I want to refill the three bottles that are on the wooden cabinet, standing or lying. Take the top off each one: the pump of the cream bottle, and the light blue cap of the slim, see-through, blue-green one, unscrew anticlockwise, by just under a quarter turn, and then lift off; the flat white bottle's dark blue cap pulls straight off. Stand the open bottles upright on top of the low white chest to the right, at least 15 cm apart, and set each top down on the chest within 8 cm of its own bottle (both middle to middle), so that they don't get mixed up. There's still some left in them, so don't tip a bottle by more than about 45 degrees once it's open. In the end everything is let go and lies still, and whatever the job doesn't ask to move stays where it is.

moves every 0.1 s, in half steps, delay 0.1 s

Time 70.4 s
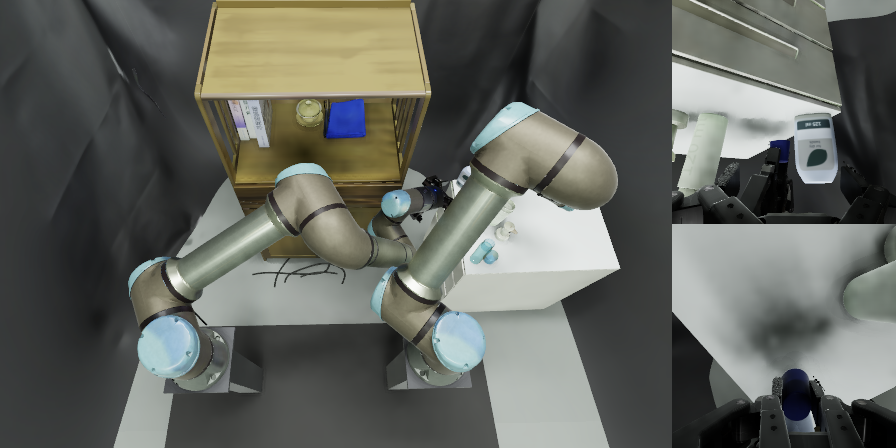C563 R632783430485598509444500417026 L600764412579548537458499591088

R498540498 L422422397499542504500
R498518498 L411424411498542502500
R498510498 L410426426498542500500
L421442448500534500500
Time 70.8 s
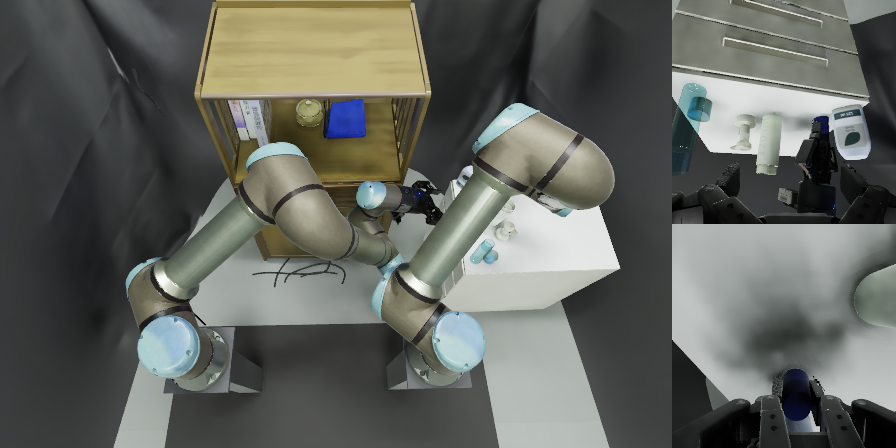C563 R632787429485598509444499417026 L585752395585551515483500599088

L436452461500528498500
L467474481500514500500
L486484493500506500500
L502494500
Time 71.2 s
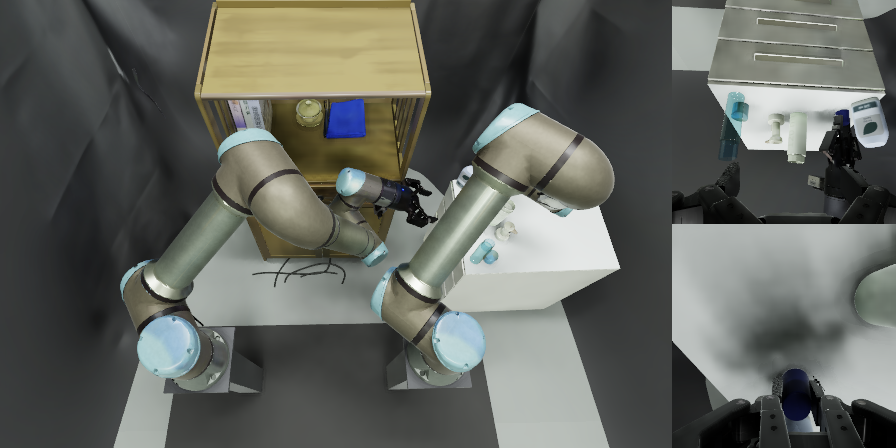C563 R632788429485598509444499417026 L577746390586551504495501600088

L502494500
L500496500
L500496500
L500496500
hold
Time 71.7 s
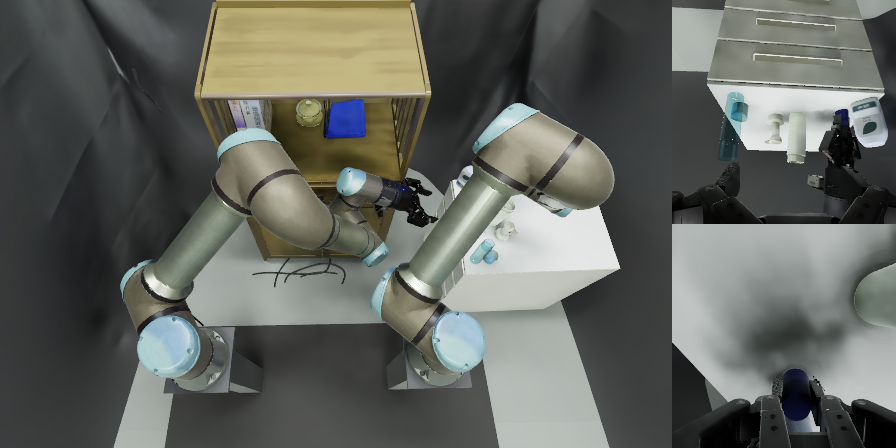C563 R632788429485598509444499417026 L577746390586551505495500600088

hold
hold
hold
R500500500500500500525
R500500500500500500525
